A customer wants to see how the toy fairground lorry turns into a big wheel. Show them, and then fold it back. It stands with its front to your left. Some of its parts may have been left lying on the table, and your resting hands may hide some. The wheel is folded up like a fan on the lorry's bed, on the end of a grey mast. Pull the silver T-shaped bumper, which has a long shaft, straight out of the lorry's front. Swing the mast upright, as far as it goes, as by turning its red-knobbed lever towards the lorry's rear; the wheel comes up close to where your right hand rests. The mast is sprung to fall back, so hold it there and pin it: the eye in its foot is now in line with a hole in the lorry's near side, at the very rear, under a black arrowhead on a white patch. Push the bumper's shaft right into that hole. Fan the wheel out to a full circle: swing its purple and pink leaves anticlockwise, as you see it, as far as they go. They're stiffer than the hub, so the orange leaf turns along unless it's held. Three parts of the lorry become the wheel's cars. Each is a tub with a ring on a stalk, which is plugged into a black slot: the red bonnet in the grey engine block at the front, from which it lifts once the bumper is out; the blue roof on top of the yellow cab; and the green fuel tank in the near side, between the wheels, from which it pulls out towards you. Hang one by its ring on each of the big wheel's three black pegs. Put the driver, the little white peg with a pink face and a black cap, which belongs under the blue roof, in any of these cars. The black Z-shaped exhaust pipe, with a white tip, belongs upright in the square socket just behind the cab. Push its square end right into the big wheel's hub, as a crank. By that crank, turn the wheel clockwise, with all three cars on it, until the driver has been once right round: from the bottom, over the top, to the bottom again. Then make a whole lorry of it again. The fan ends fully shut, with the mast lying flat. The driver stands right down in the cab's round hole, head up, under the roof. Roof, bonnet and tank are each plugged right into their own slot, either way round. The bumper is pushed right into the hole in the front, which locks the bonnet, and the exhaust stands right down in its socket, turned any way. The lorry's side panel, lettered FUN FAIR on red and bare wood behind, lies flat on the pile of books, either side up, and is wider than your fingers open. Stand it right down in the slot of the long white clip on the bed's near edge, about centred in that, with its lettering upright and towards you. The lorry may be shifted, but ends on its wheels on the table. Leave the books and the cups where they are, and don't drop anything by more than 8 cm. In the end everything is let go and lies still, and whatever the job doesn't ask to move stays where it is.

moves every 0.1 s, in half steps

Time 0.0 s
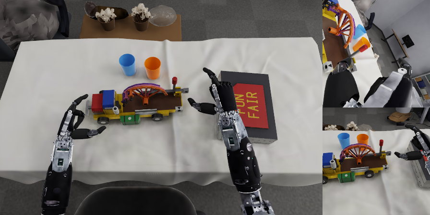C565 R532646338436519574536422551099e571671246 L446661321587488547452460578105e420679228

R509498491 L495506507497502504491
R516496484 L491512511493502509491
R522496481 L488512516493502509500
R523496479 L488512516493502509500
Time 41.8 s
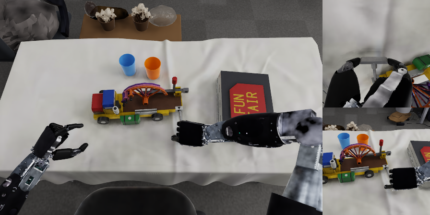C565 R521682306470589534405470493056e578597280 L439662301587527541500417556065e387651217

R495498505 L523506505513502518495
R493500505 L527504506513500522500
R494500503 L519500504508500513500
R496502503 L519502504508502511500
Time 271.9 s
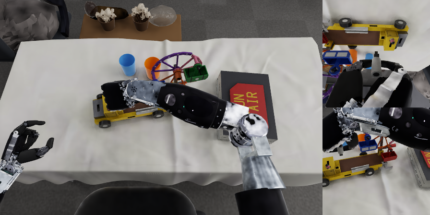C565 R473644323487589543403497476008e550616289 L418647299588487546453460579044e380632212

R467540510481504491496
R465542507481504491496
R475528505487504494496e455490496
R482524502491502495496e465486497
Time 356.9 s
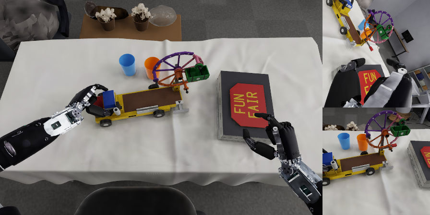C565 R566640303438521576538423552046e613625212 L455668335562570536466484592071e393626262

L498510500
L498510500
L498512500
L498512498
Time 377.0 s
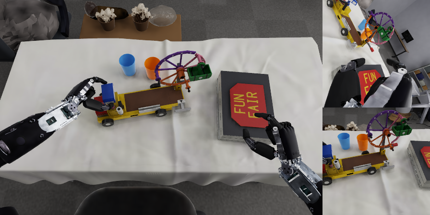C565 R566640303438521576538423552047e613625212 L456658337565566537467482593071e392624261

hold
L500506500
L500510500
L500510500
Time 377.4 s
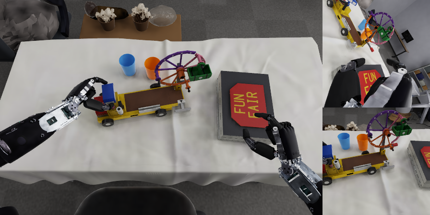C565 R566640303438521576538423552047e613625212 L456659337565566536467482593071e392624262

L500512500
L500512500
L500512498
L500508500
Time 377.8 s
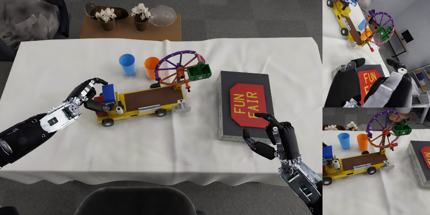C565 R566640303438521576538423552047e613625212 L456660337566566537467481593071e392624262

L500508500
L500506498
L500506498
L500508498
L500508498
L500506498
L500506498
L500508498
L500508498
L500506498
L500506498
L500508498
L500496498
L500482498
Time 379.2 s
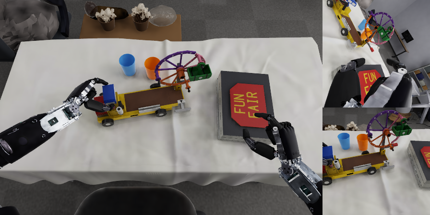C565 R566640303438521576538423552047e613625212 L456660337565566536467482593071e392624262

L498486500
L500492500
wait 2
L500502498
L501504494502500498490
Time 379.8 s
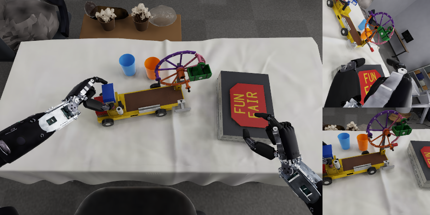C565 R566640303438521576538423552047e613625212 L456658336565566537467481593071e392624261

L501504492504498497490
L499502494
L500502498
L500504500
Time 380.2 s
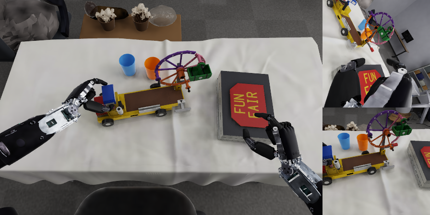C565 R566640303438521576538423552047e613625212 L456659335566565538466480592071e392624261

L500508500
L500512500
L500508500
L500508500
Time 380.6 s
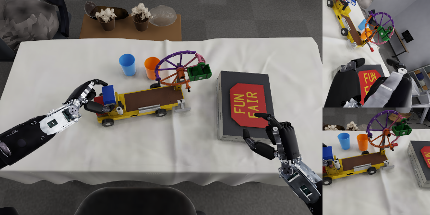C565 R566640303438521576538423552047e613625212 L456660336566565538466481592071e392625261

L500510500
L500512500
L500510500
L500506500
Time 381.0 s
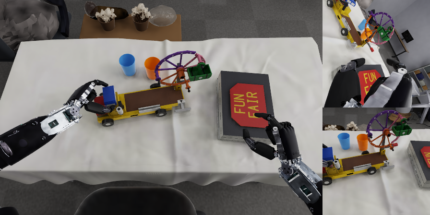C565 R566640303438521576538423552047e613625212 L456661336566565538466480592071e392625261

L500504498
L500504498
L500504500
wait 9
L500508498
L500514498
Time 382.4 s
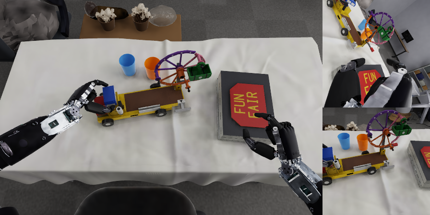C565 R566640303438521576538423552047e613625212 L456661336566564538466480592071e392625261

L500516498
L500520498
L498520498
L498524498
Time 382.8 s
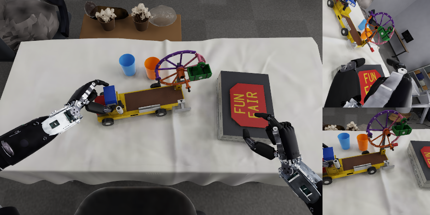C565 R566640303438521576538423552047e613625212 L457661336567563539466479592071e392626261

L496526497
L495528495
L498512498
L498514498
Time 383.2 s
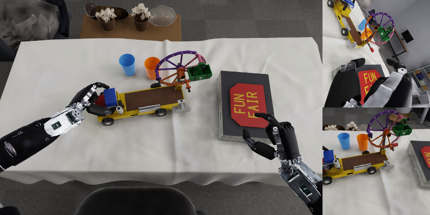C565 R566640303438521576538423552047e613625212 L456665336566565538466480592071e393627262

L498512498
L500510500
L500512500
L500512498
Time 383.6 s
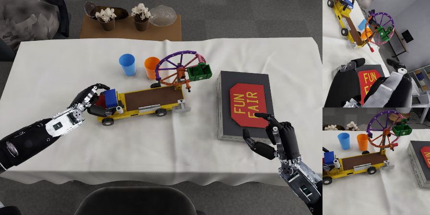C565 R566640303438521576538423552047e613625212 L456667336566565538466480592071e393628262

L498508498
L500504498
L500504500
hold
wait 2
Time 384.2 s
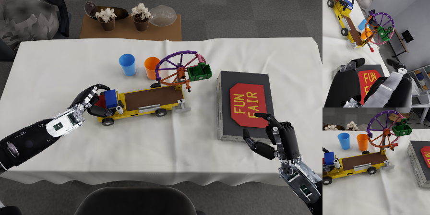C565 R566640303438521576538423552047e613625212 L456668336566565538466480592071e393628262

L500502498500500500523
L500502498500500500523
L500502498498500500519
L500498500500502500505
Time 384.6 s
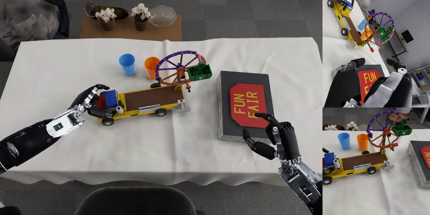C565 R566640303438521576538423552047e613625212 L456668335566565538466481592081e393628262

hold
hold
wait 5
L492492497
L485484492
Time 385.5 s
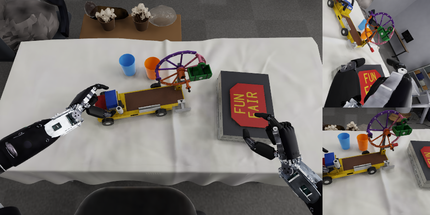C565 R566640303438521576538423552047e613625212 L455667335566565537467481592081e392627261

L485478490
L487480492
L485480494502502502500
L483480494504506501500
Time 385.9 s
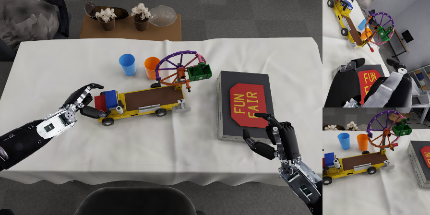C565 R566640303438521576538423552047e613625212 L452663333566565537468480593081e390624258

L481478494506508503500
L481480494506506503500
L487484496504504501500
L488484498508510503500
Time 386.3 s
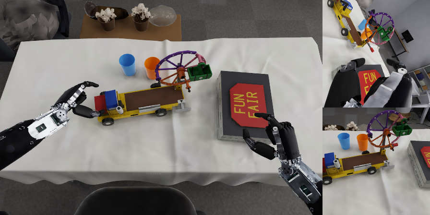C565 R566640303438521576538423552047e613625212 L448659332567565537473475593081e388621256

L486480498513514506500
L480478499513514508500
L483482496511512507500
L485480496513516508500
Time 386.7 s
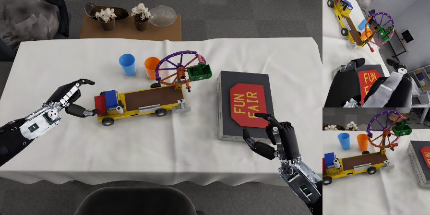C565 R566640303438521576538423552047e613625212 L445655332567565535485465592081e386618253

L489476495518522512500
L492480499513514510500
L496482497516516512500
L499478494520524515500
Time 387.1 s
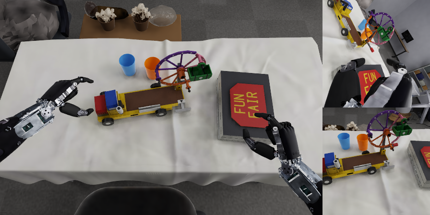C565 R566640303438521576538423552047e613625212 L444651331566567534503453588081e386615252

L503478496522524517500
L507480495523522519500
L513482494523522519500
L517482494525524519500
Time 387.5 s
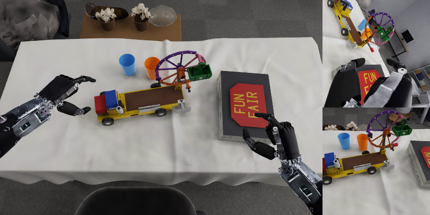C565 R566640303438521576538423552047e613625212 L446647330562570534525440576081e386613252

L524484495525522521500
L525486495523520521500
L529486494523520519500
L529488494523518519500
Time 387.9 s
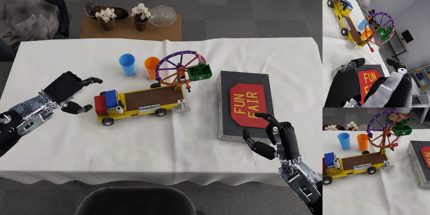C565 R566640303438521576538423552047e613625212 L450645329556573538545434560081e387612254

L522494495516512512500
L522494497516510512500
L528494496520512515500
L527494494516512512500
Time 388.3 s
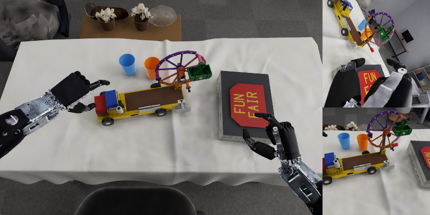C565 R566640303438521576538423552047e613625212 L455643328552574544557433547081e388611255

L525496495516510512505
L528496496520510515505
L530494496518510514500
L530496496516508514500
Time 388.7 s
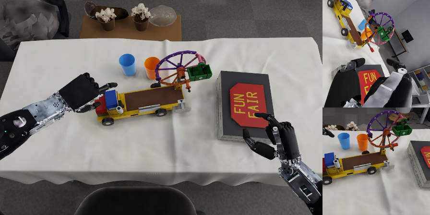C565 R566640303438521576538423552047e613625212 L460643328546573550567434535083e390610258

L530498496518508516500
L532496496520508513500
L532496496520508513500
L532498496518508514500
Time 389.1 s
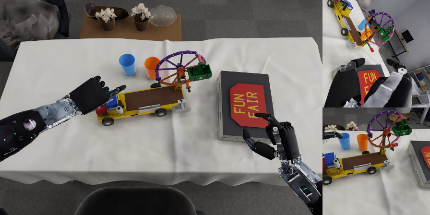C565 R566640303438521576538423552047e613625212 L465642327541570558575438521083e392609260

L532498496518506514500
L522498495511504509500
L524498495511504507500
L528500498517504510500
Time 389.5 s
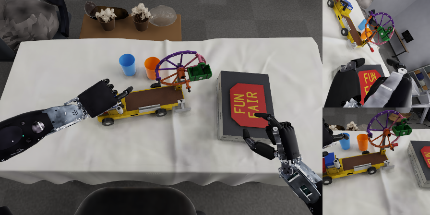C565 R566640303438521576538423552047e613625212 L470642327537566565580442513083e394609263

L534500495520506511500
L524500497513504508500
L524500497511504509500
L528500498515502510500
